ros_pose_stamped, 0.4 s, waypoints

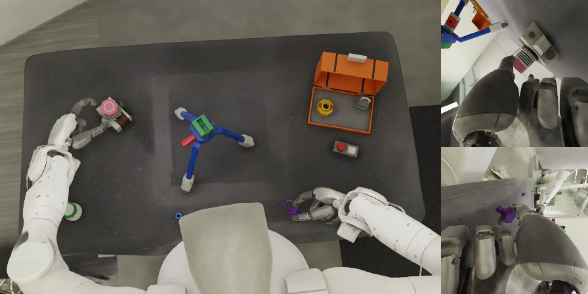R 227 -198 76, -33 82 -47, -57 23 79, 30, tips -48 -79 196, -45 -115 195, -23 -77 97, -4 -81 91, 15 -88 82. L 568 336 79, 37 -78 -51, 90 43 0, 59, tips -50 64 200, -49 134 199, -21 75 100, -1 76 94, 18 83 84. Camera 75 26 1538, 24 -2 -97, -10 -100 0
right_pose: {position: {x: 0.2268, y: -0.1982, z: 0.0760}, orientation: {x: -0.350, y: 0.783, z: 0.513, w: 0.018}}
right_gripper: {position: 0.0295}
right_thumb: {thumb_x: -0.0481, thumb_y: -0.0787, thumb_z: 0.1955}
right_index: {index_x: -0.0453, index_y: -0.1151, index_z: 0.1950}
right_middle: {middle_x: -0.0231, middle_y: -0.0775, middle_z: 0.0969}
right_ring: {ring_x: -0.0036, ring_y: -0.0806, ring_z: 0.0908}
right_little: {little_x: 0.0154, little_y: -0.0876, little_z: 0.0819}
left_pose: {position: {x: 0.5676, y: 0.3364, z: 0.0786}, orientation: {x: 0.462, y: 0.734, z: -0.266, w: 0.420}}
left_gripper: {position: 0.0590}
left_thumb: {thumb_x: -0.0505, thumb_y: 0.0644, thumb_z: 0.2000}
left_index: {index_x: -0.0492, index_y: 0.1344, index_z: 0.1995}
left_middle: {middle_x: -0.0205, middle_y: 0.0753, middle_z: 0.1004}
left_ring: {ring_x: -0.0010, ring_y: 0.0760, ring_z: 0.0943}
left_little: {little_x: 0.0182, little_y: 0.0828, little_z: 0.0844}

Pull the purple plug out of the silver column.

right_pose: {position: {x: 0.2725, y: -0.2534, z: 0.0670}, orientation: {x: -0.482, y: 0.812, z: 0.327, w: -0.033}}
right_gripper: {position: 0.0171}
left_pose: {position: {x: 0.5676, y: 0.3366, z: 0.0786}, orientation: {x: 0.462, y: 0.734, z: -0.266, w: 0.421}}
left_gripper: {position: 0.0620}
left_thumb: {thumb_x: -0.0502, thumb_y: 0.0650, thumb_z: 0.2000}
left_index: {index_x: -0.0489, index_y: 0.1336, index_z: 0.1994}
